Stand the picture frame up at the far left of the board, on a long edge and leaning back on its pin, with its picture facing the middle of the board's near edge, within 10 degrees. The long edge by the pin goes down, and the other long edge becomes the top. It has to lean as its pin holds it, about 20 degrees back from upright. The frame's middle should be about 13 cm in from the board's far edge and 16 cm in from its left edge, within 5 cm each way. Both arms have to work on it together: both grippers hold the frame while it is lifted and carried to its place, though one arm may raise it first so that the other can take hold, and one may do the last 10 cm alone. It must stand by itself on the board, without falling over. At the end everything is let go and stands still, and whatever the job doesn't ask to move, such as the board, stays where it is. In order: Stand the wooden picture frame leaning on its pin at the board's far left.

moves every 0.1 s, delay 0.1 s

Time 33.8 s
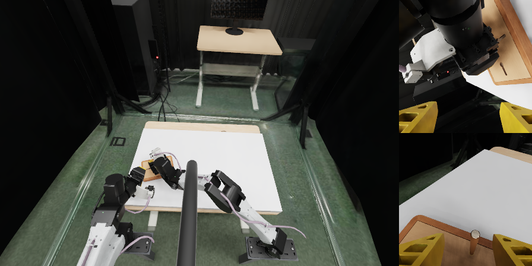C550 R446713379446538575581500558041 L443691344525547585469587461053

R499508509
R500506507
R501505505
R502503504
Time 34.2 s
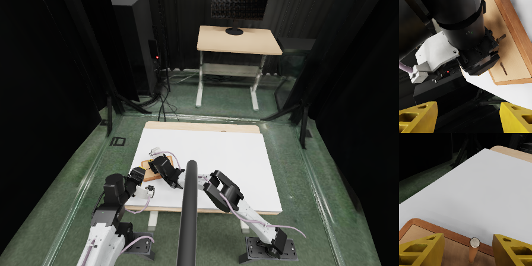C550 R446714380446538575581500558041 L443691344525547585469587461053

R502503504
R502504503
R502503503
R502503503
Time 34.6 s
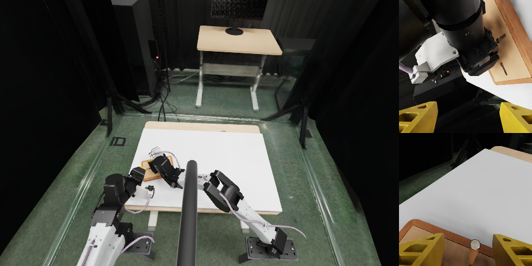C550 R446714381446539575581500558041 L442691344525547585469587461053

R502503502
hold
hold
hold
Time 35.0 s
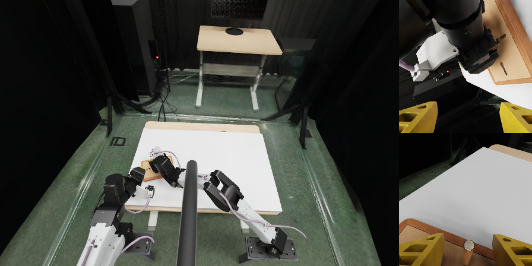C550 R446715381447539575581499558041 L442691344525547585469587461053

hold
R500500499499500500460
R500500499499500500460
R500500500500500501484
R500500500500500500493
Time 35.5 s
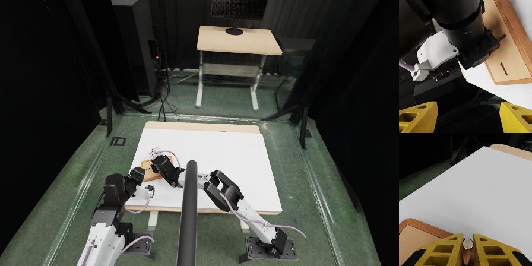C550 R446715381447539575581500558007 L442691344525547585469587461053

R500500500500500500493
R500500500500500500493
R501494500499500504493
R502487500498500508493
R501480500496494512493
R501472499494489516493
R500470498493484517493
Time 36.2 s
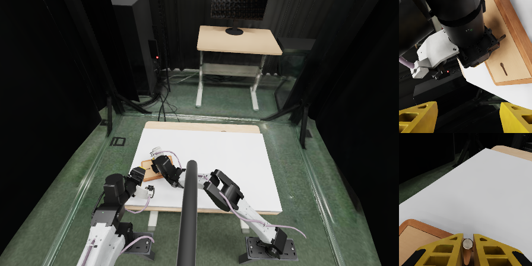C550 R446715382443537573580504560007 L442691344525547585469587461053

R498468497491480517493
R495468495491478516494
R493468491491476515493
R491467488491475515494
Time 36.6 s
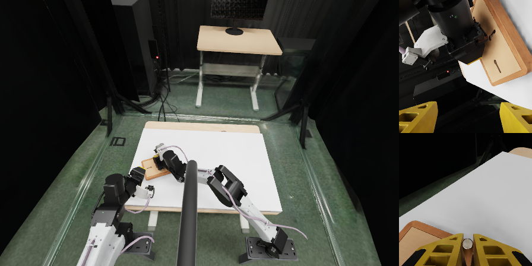C550 R446713383427534560567516572007 L442691344525547585469587461053

R490467486490474515494
R489466485489474515494
R487466485489473515494
R487465487487477517494
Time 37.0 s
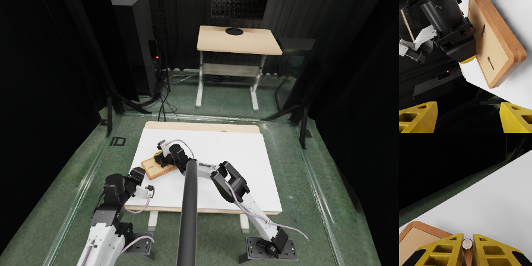C550 R445710382413531539548530583007 L442691344525547585469587461053

R490467488485480518494
R493473490488486514494
R494476492492491510494
R495476494496494507494
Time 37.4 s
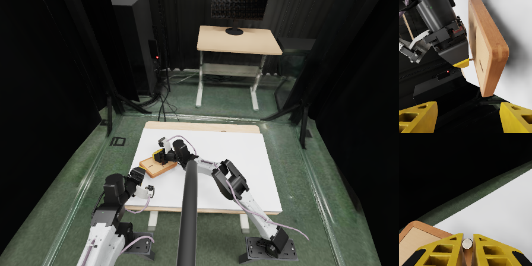C550 R444707381405523521530544584007 L442691344525547585469587461053

R495476495498496506494
R495477497499497505494
R496477498500498505494
R497480499500499504494
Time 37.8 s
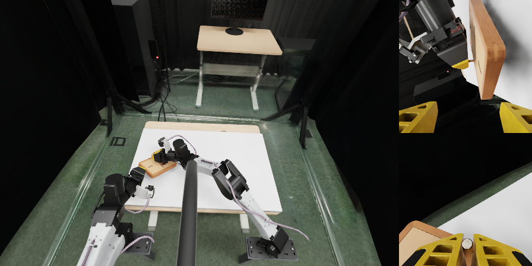C550 R443705380404521518526548584007 L442691344525547585469587461053

R498485499
R499487499
R499488500
R499489500
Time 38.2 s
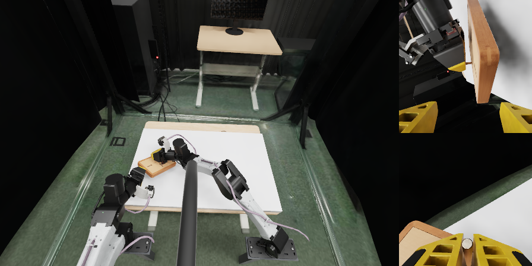C550 R442704379403520517525549583007 L442691344525547585469587461053

R499489500
R499489500
R499490500
R499491500
R499491500
R500491500
R500492500
R500492500
R500493500
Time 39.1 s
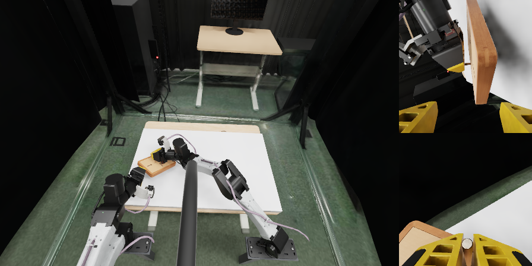C550 R442703379403519517525549584007 L442691344525547585469587461053

R500496501
hold
R501502501
R500503500
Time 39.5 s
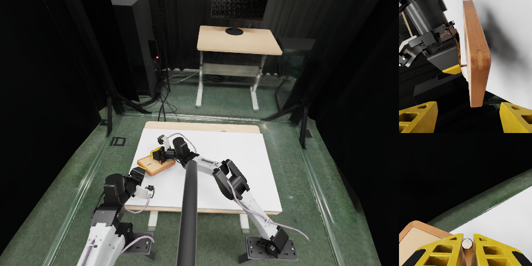C550 R442701380403518517524548584007 L442691344525547585469587461053

R500503500
R500503500 L502508506501500498500
R501503501 L505516512502500496500
R501503501 L508529514499500495500
R500503500 L509543511494501494500
R500503500 L508538504492501495500
